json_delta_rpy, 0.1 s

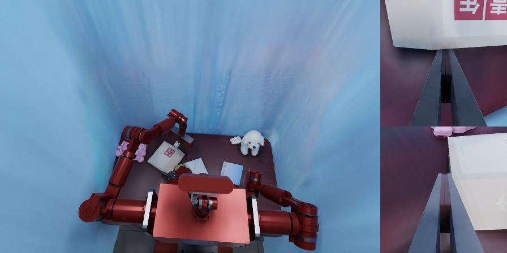R 293 217 33, 44 76 -49, 86 -51 -3, 0. L 475 137 33, -2 11 -99, 52 85 8, 0. Camera -140 38 1222, 55 3 -83, 7 -100 1

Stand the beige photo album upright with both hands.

{"right": {"position": {"x": -5.4, "y": 2.1, "z": -0.1}, "rotation": {"roll": 0.0, "pitch": -0.2, "yaw": 0.6}}, "left": {"position": {"x": -4.2, "y": 4.1, "z": -0.1}, "rotation": {"roll": 0.4, "pitch": 1.0, "yaw": 0.7}}}
